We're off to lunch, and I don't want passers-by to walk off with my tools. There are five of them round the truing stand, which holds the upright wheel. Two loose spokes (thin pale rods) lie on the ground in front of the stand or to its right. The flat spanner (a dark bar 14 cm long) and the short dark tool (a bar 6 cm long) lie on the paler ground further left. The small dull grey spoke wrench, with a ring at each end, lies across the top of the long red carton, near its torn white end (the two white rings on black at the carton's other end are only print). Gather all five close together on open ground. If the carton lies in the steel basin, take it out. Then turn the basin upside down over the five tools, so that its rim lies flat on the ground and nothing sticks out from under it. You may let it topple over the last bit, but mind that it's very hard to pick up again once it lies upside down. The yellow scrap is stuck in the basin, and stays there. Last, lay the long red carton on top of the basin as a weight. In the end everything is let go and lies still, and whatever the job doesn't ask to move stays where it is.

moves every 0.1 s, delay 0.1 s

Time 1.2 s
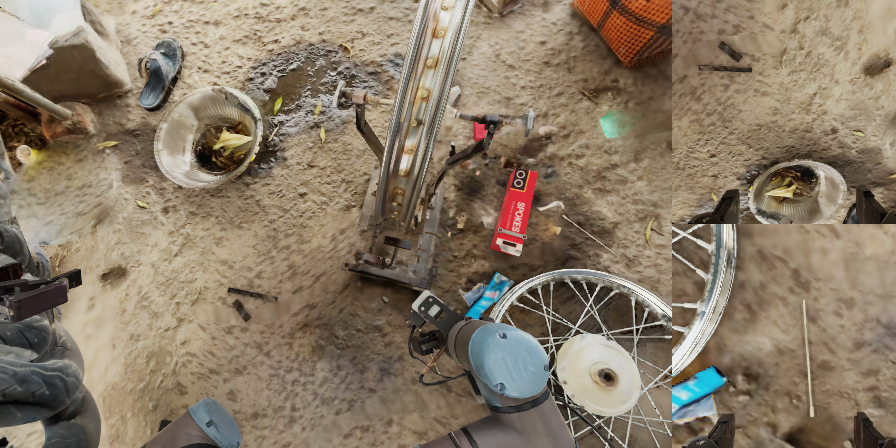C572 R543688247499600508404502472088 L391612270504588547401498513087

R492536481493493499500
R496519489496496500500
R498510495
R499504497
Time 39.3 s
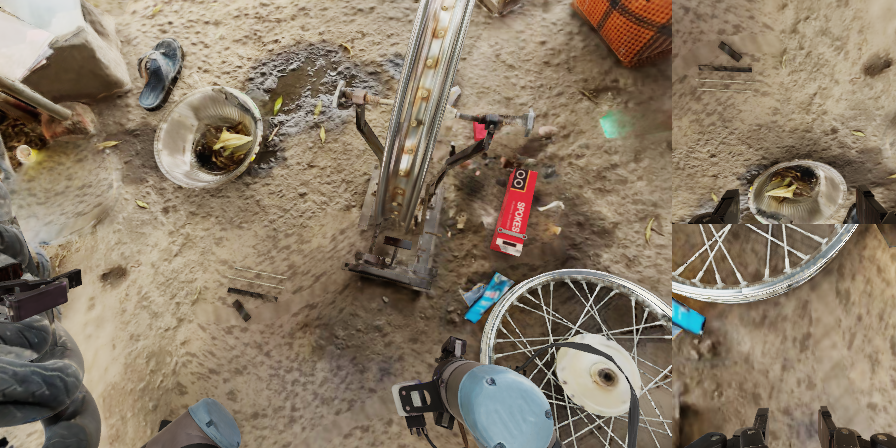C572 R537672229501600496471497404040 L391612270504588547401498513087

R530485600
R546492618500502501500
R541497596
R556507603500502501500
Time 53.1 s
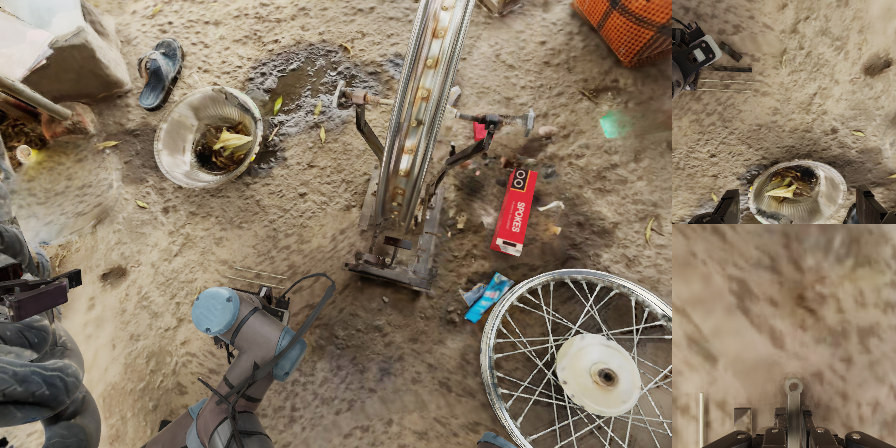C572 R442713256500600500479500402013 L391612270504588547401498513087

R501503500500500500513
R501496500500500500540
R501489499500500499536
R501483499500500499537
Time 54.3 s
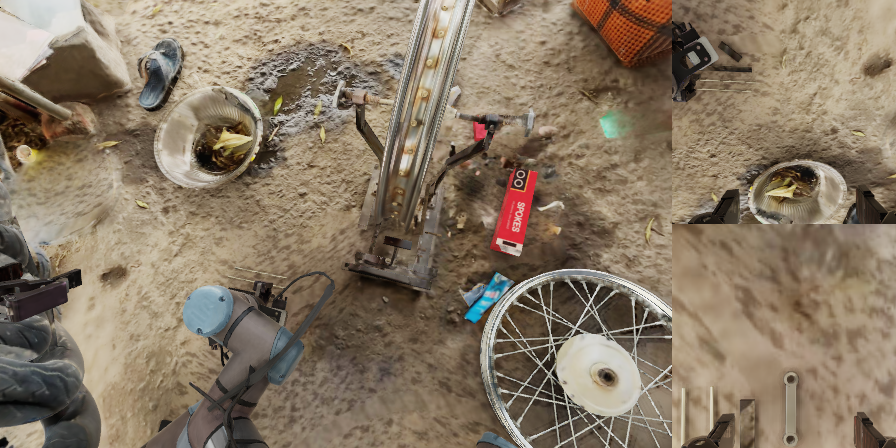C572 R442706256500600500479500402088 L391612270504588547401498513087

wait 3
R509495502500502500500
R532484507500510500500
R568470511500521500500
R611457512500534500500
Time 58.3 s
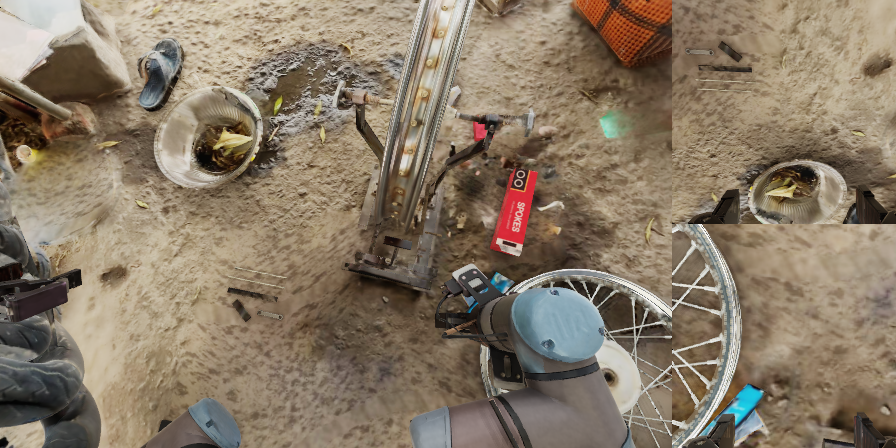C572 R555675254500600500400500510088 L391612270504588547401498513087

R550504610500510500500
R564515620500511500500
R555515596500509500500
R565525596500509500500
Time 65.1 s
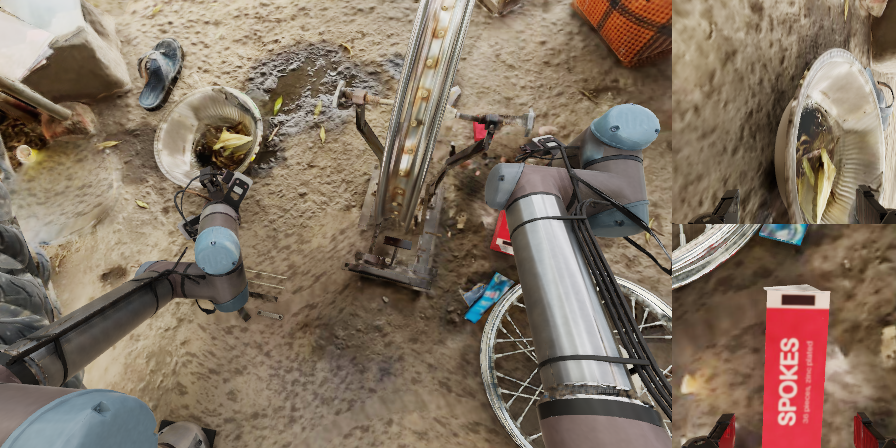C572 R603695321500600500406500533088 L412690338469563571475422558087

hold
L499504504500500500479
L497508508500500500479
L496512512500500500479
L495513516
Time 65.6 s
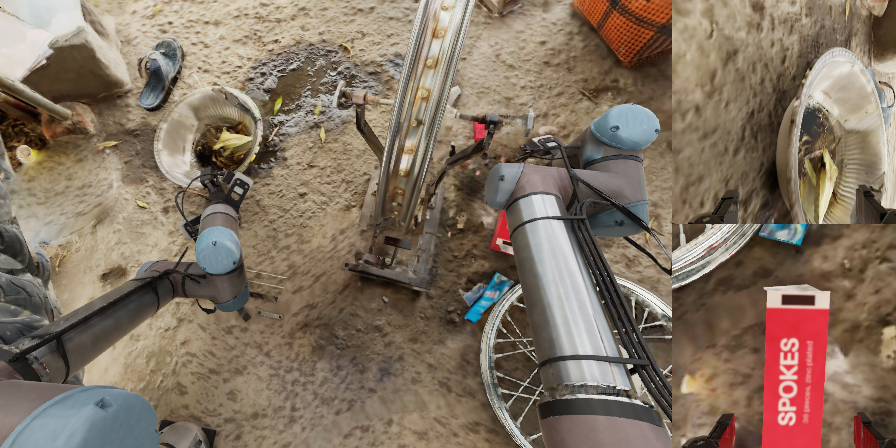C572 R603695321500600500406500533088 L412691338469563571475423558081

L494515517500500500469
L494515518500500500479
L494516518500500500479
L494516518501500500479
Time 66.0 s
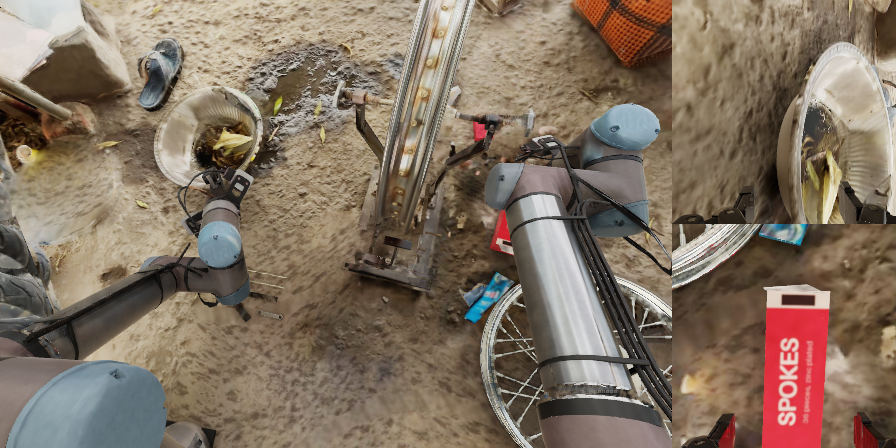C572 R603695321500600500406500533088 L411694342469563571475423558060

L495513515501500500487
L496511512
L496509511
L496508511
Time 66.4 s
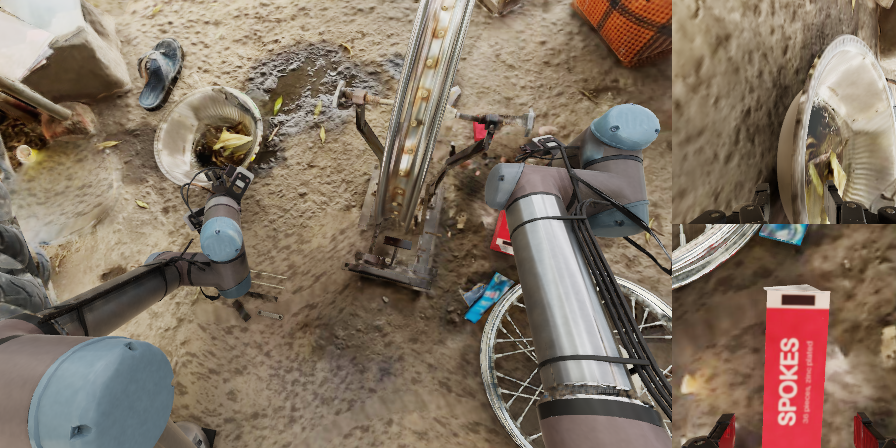C572 R603695321500600500406500533088 L410698345469563571475422558043

L497506508500500499460
L497503506500500499460
L498502504500500500460
L499501502500500500460
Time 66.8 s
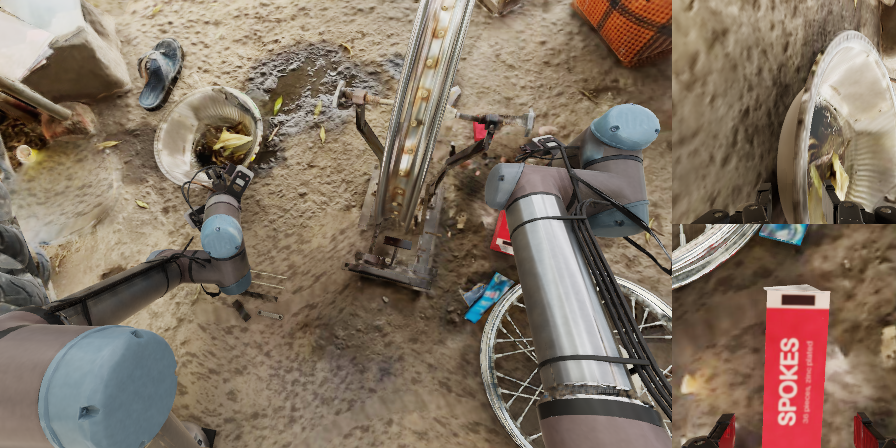C572 R603695321500600500406500533088 L409700347469563571475422558035

L499500502500500500470
L500499501500500500484
L500499501500500500490
L500499501500500500490
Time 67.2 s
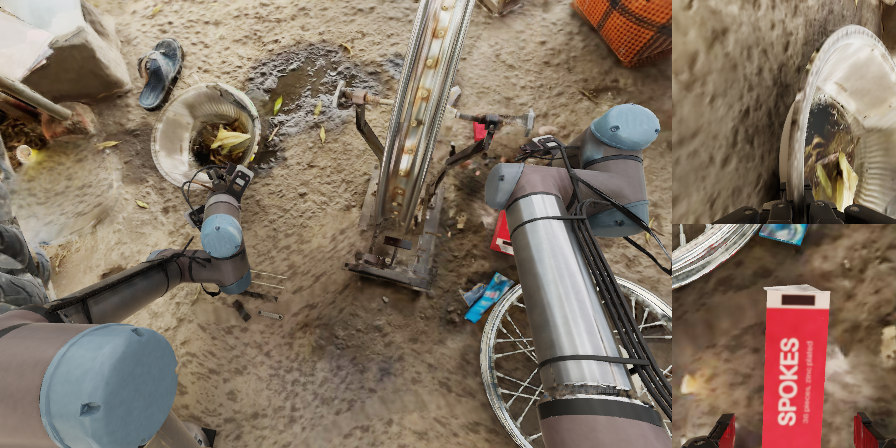C572 R603695321500600500406500533088 L409700347469563571475422558009

L500493501500500500490
L500486501
L500480501
L500475502
L500473502
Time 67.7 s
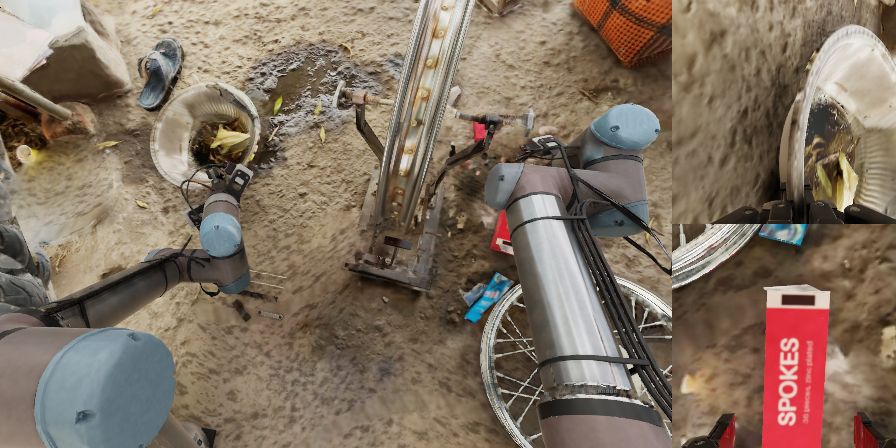C572 R603695321500600500406500533088 L409698347469564571475423559009

L500472502
L500471502
L500474501
L500480501
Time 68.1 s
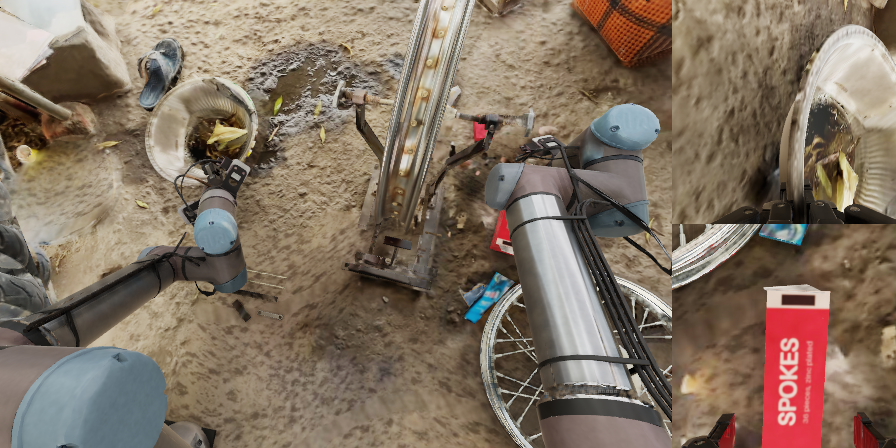C572 R603695321500600500406500533088 L409693347469564571475423559009

L500485501
L500490501
L500493501
L500494501
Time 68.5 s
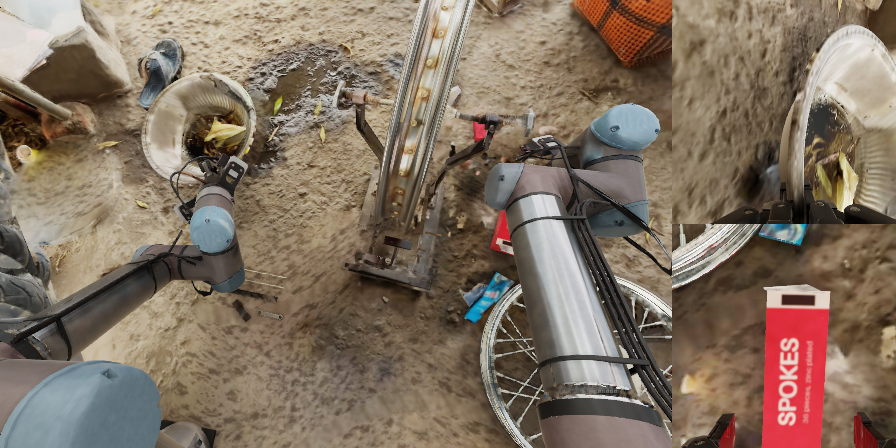C572 R603695321500600500406500533088 L409690347469564571475423559009

L500495502
L500496502
L500497501
L500497501
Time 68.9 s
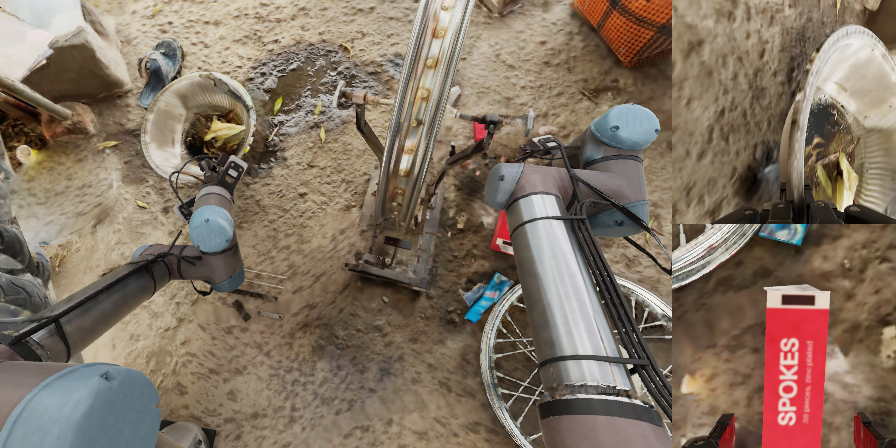C572 R603695321500600500406500533088 L409689348469563571475423558009

L499498501
L500498501
L500498501
L500498501
L500498501
L500498501
L500498501
L500498501
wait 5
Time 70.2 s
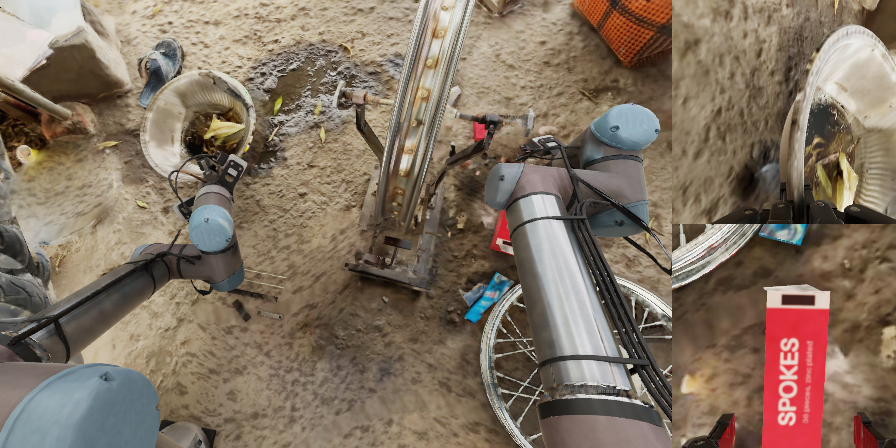C572 R603695321500600500406500533088 L409688348469563571475422558009

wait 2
L500500500
L500499501498500499490
L501497502496501499490
L501495504494501499490
L502493505492502499490
L502491505491502499490
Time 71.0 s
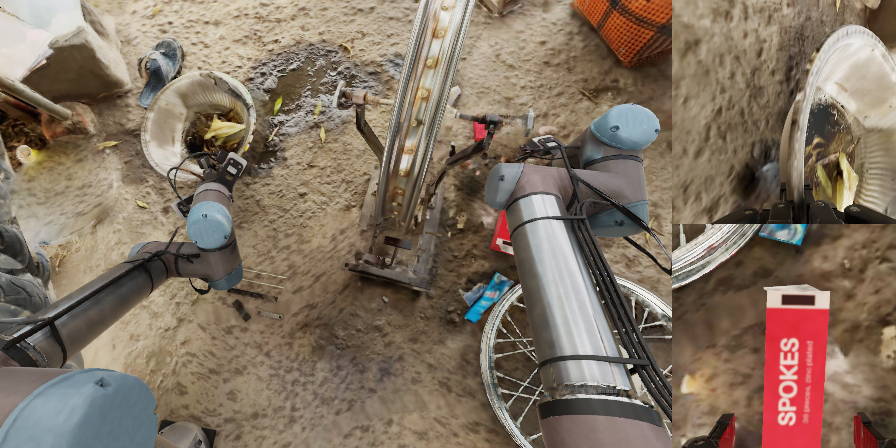C572 R603695321500600500406500533088 L409688348470565569475424560009

L503489505489503498490
L503486504488503498490
L503483502486503497490
L504480499485503497490
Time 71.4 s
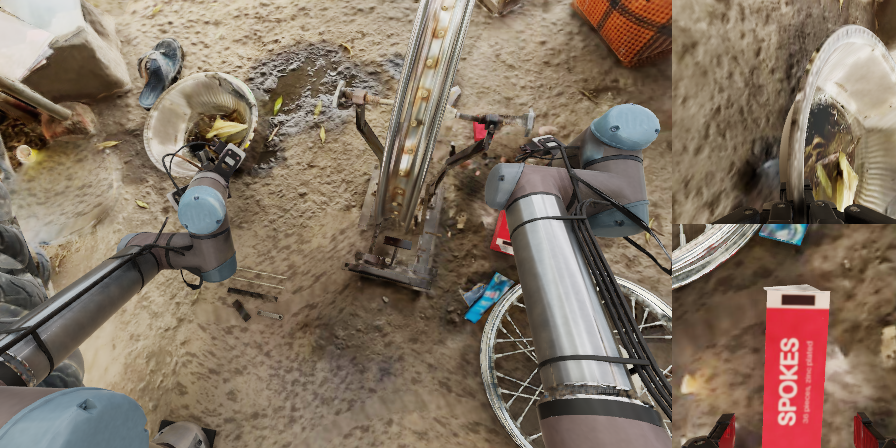C572 R603695321500600500406500533088 L410685349472571564475430567009

L504477496484503496490
L505473491483504496490
L505470487482504496490
L505466481481504495490
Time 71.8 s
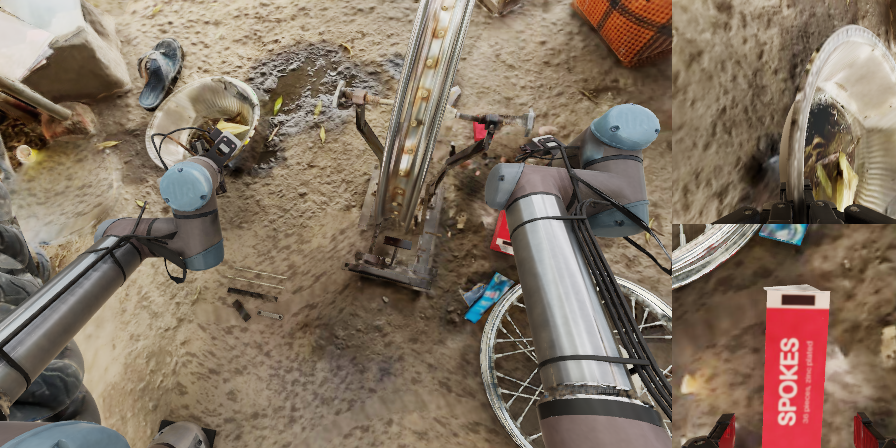C572 R603695321500600500406500533088 L411680349476580555475440576009

L506462476480504495490
L506458470480503494490
L507454463479503494490
L507450456479503493490
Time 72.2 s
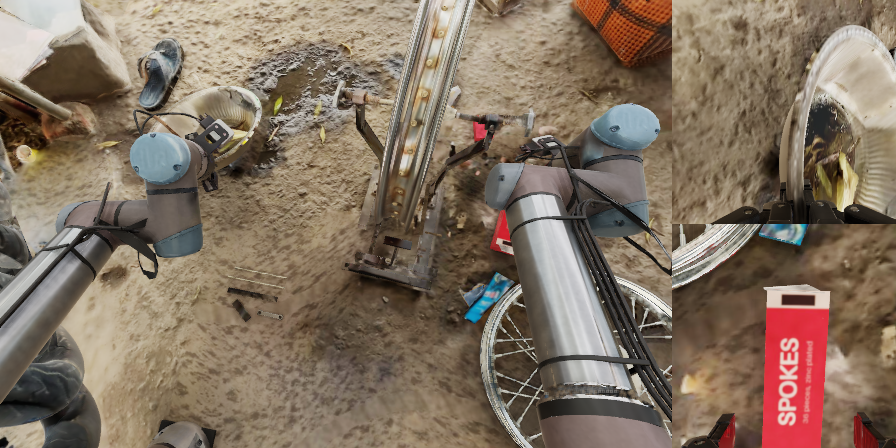C572 R603695321500600500406500533088 L412672344481589542475455586009

L508447450479503493490
L509444443479503492490
L510441437479502492490
L511439431479502492490
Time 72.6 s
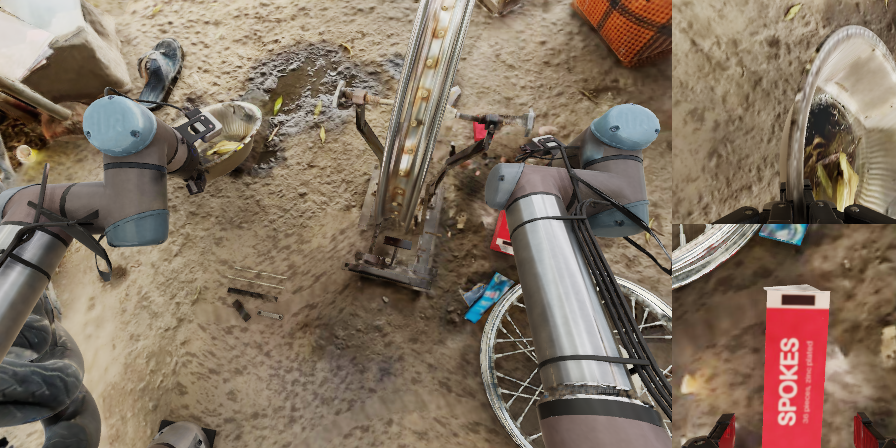C572 R603695321500600500406500533088 L414659332487596526475472593009

L511437426479502492490
L512436421479501491491
L513436417479501491492
L514436413480500491493
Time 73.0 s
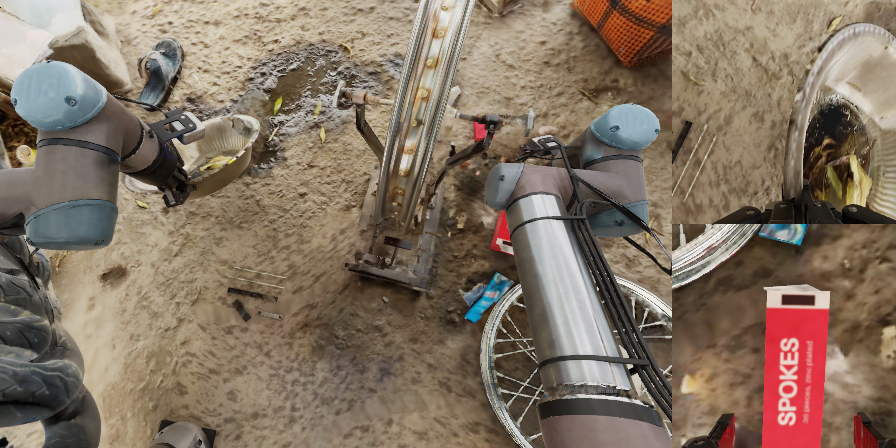C572 R603695321500600500406500533088 L417645315494599509475490596006

L514436411480500491494
L515437410481500492494
L515439410482500492494
L515441412483500492494
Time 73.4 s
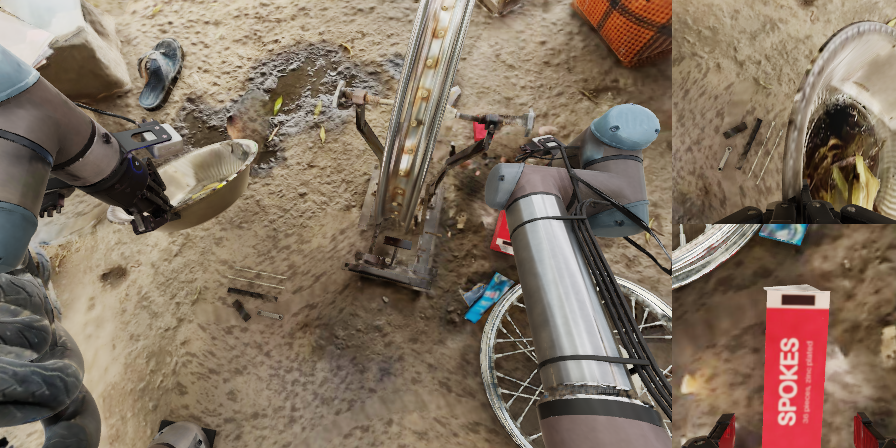C572 R603695321500600500406500533088 L420629294501600492475508597005

L515444414484499492494
L515447418485499493494
L514451422487499493494
L513456428488499494494
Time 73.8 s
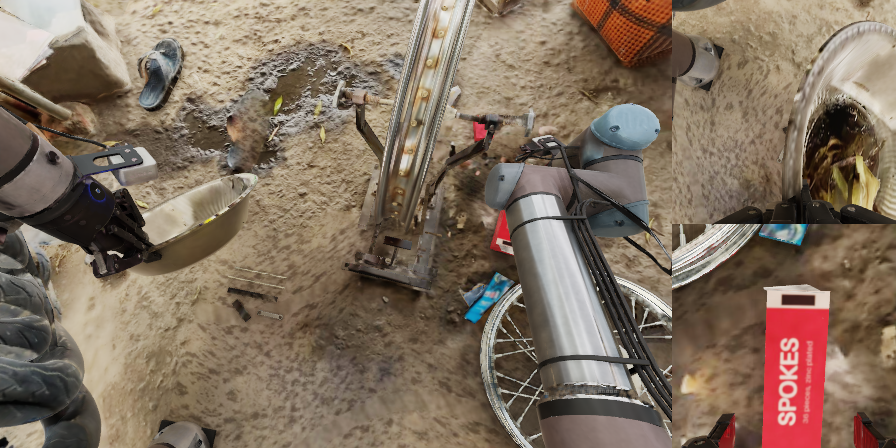C572 R603695321500600500406500533088 L424616274507597479476522594005

L512461435489499494494
L511466443490499495494
L510472452492499496494
L508478462494499497494
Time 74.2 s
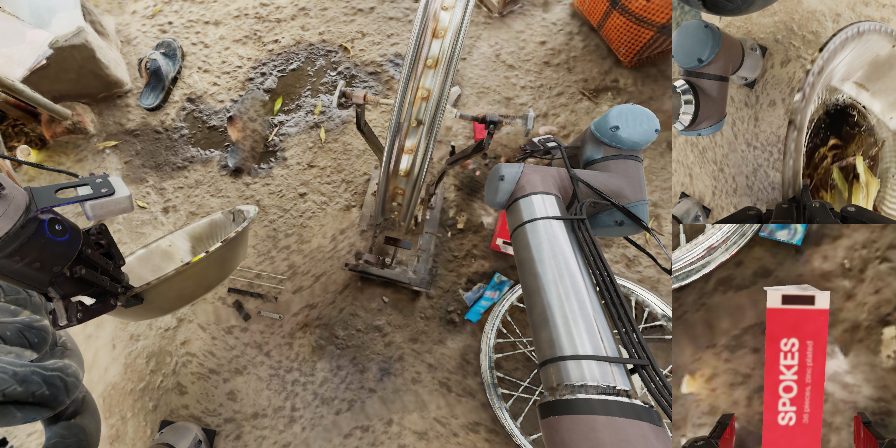C572 R603695321500600500406500533088 L427606258512595470476532592005

L506484472496500497494
L504490482497500498494
L502494490
L501497495
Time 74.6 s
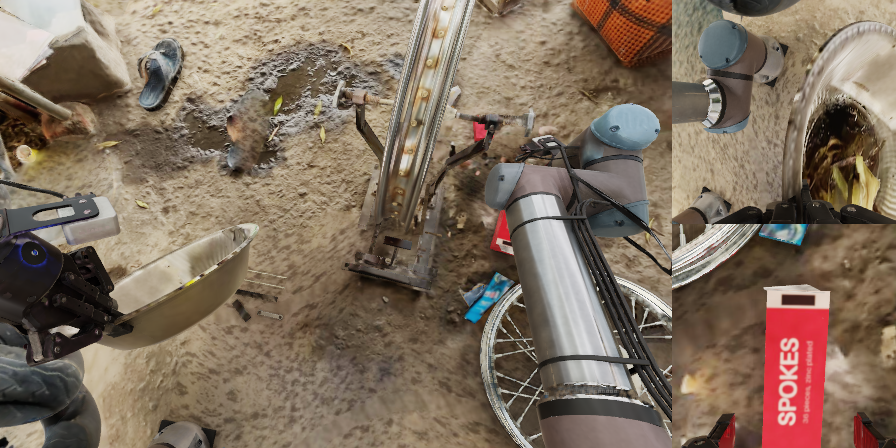C572 R603695321500600500406500533088 L428601250514593466477536590005

L501499498
hold
hold
hold
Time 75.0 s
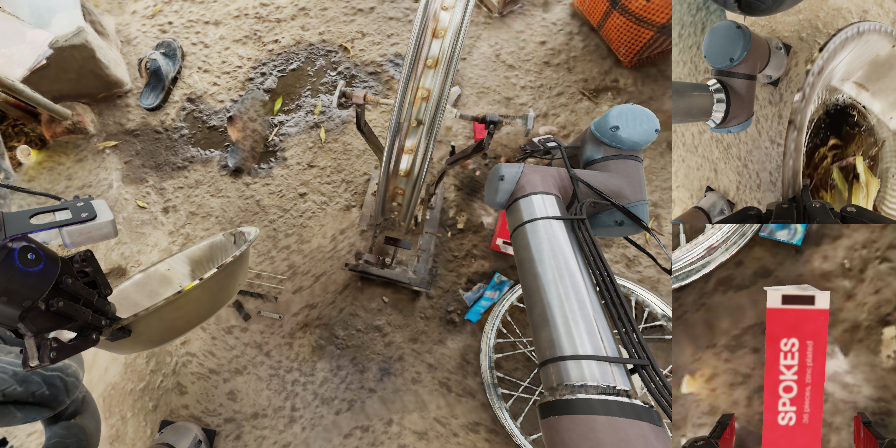C572 R603695321500600500406500533088 L428601249515593466477537590005

L501505501497500499494
L504520504487502498494
L507540508474504495494
L512560510458506492494
L516574510445507489494
L519580508435507488494
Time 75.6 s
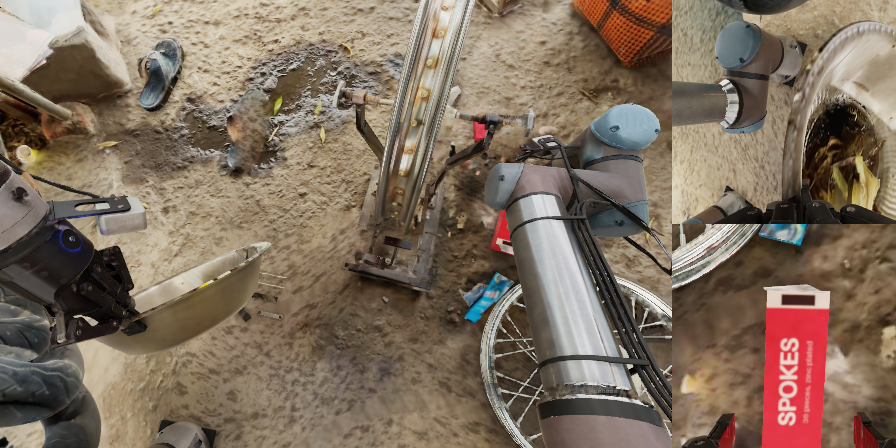C572 R603695321500600500406500533088 L430609251517584449481554582005

L520578507431506487494
L520570505432505488494
L518558505440503490494
L514543504453502492494
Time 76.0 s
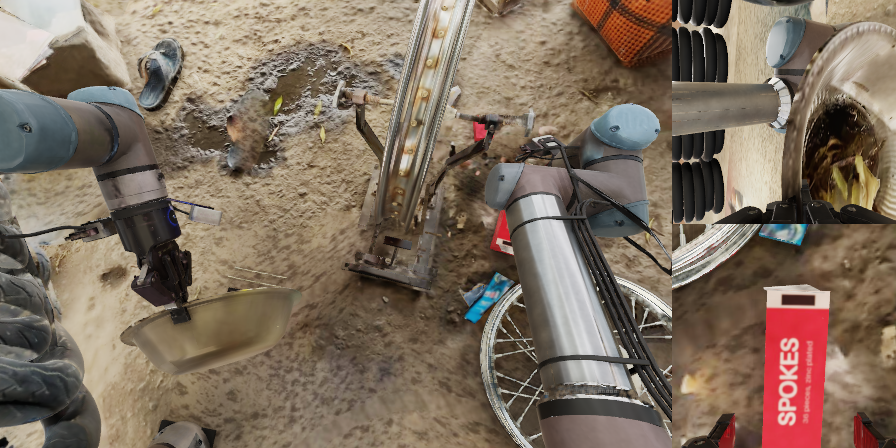C572 R603695321500600500406500533088 L434627253520544412492590543005

L509528503468501495494
L505516502481501497494
L503508501490500498494
L502504500495500499494
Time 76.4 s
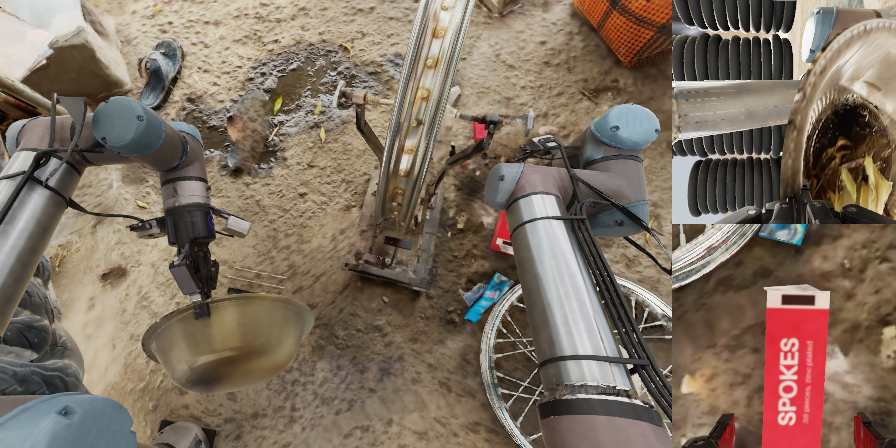C572 R603695321500600500406500533088 L437635254520514403497599514005

L501502500
hold
hold
hold
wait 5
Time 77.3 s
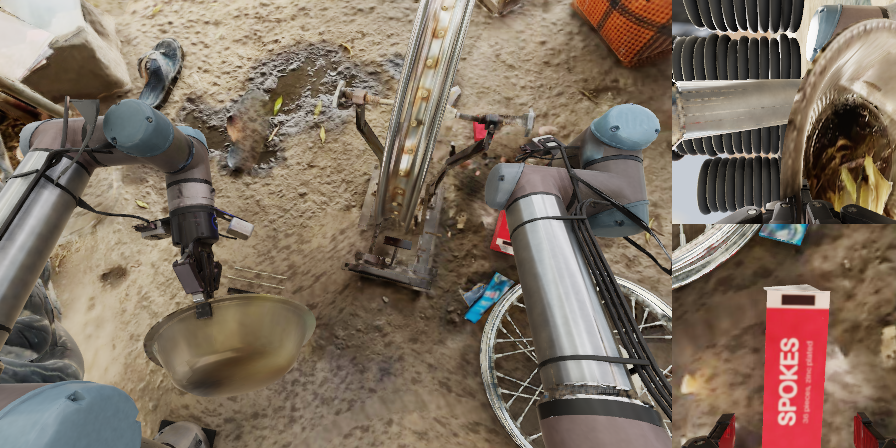C572 R603695321500600500406500533088 L437636254520510403498599510005

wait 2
L502506500
L503511501
L505517502
L506521503
L507523503
L507524503
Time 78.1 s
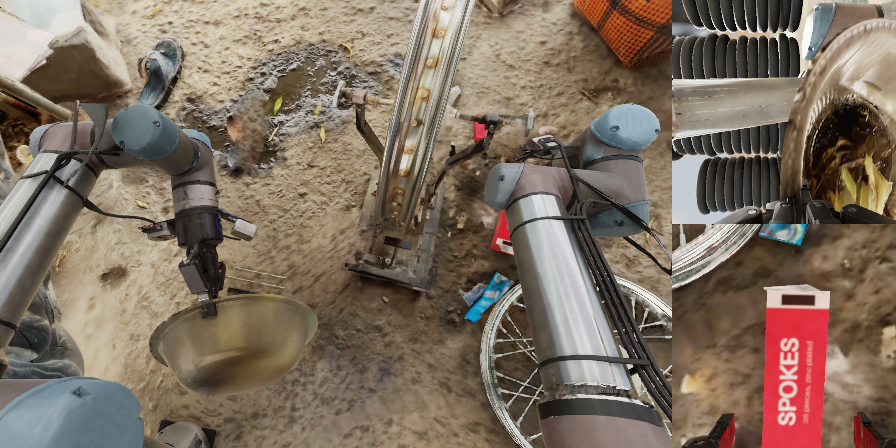C572 R603695321500600500406500533088 L438639254520510403498599510005

L506520503
L504519502
L502517501
L500516506
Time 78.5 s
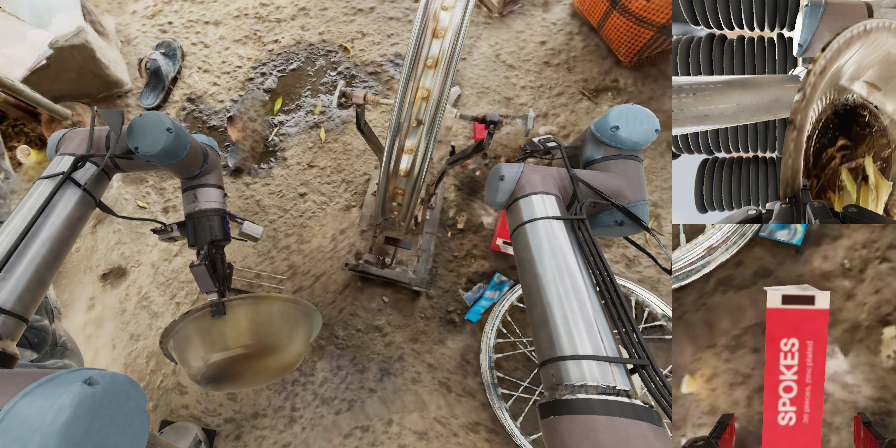C572 R603695321500600500406500533088 L440644255520510403498599510005

L498514511
L496513516
L494512519
L493512521
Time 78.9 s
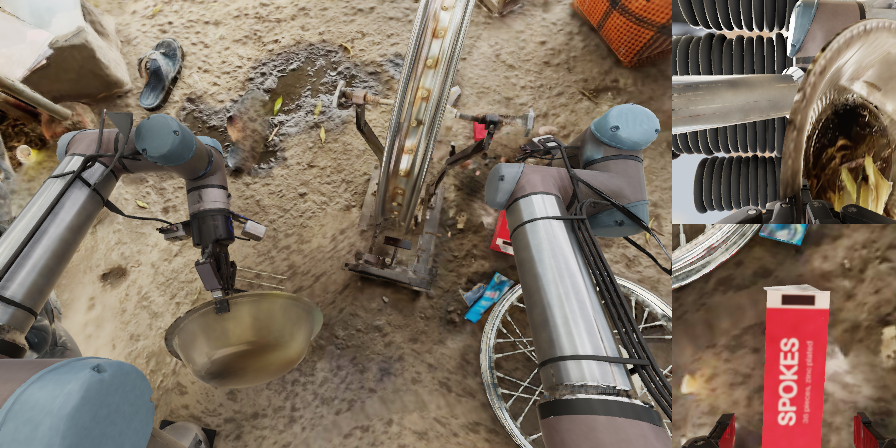C572 R603695321500600500406500533088 L440648257520510403498599510005

L493513521
L493514522
L494514521
L494514522501500500515
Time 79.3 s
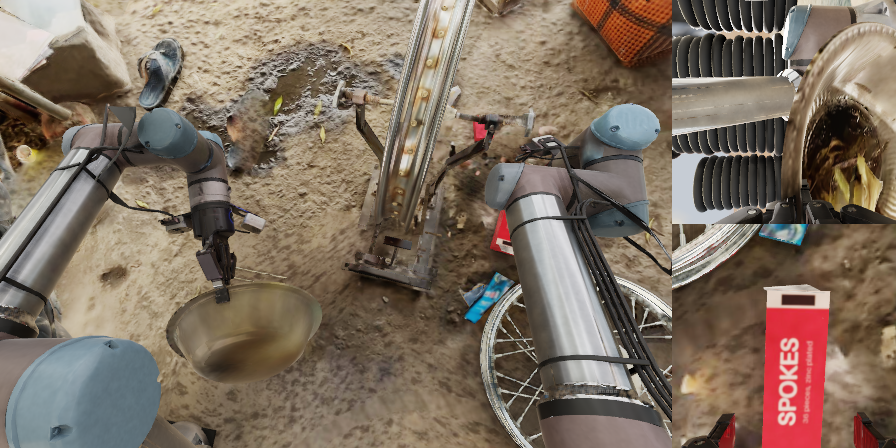C572 R603695321500600500406500533088 L438650261520510403498599510005

L493513522501500501515
L493512523502500501514
L493511524503500501513
L493511523503500501519
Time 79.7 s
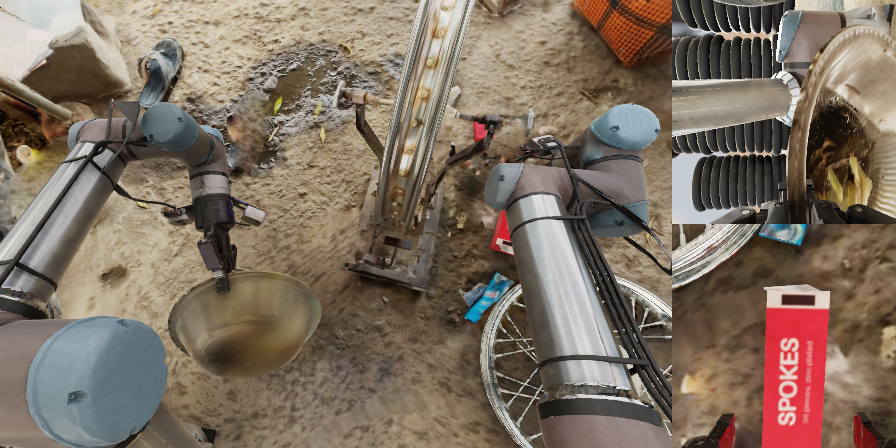C572 R603695321500600500406500533088 L437654266520511403498599510016

L494512523504500501511
L494513522504500501511
L494513522504500501512
L494514521504500501514
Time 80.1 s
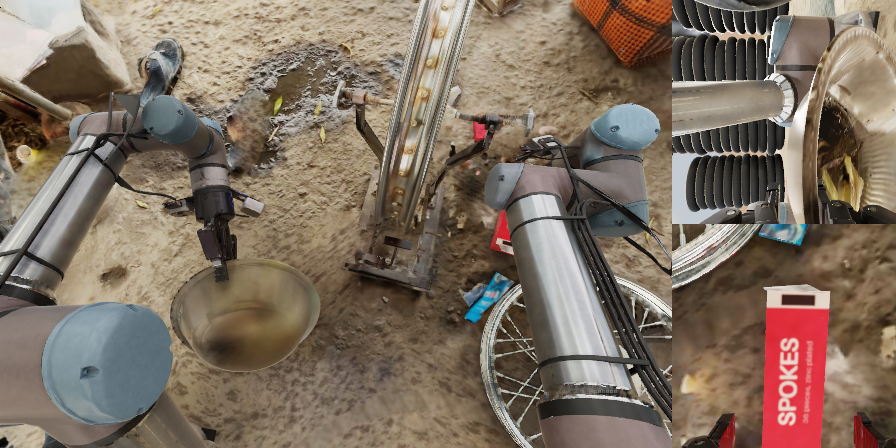C572 R603695321500600500406500533088 L436656272520513403497599513030

L494515521504500501511
L494516520504500501512
L494516520504500501512
L494517519504500501515
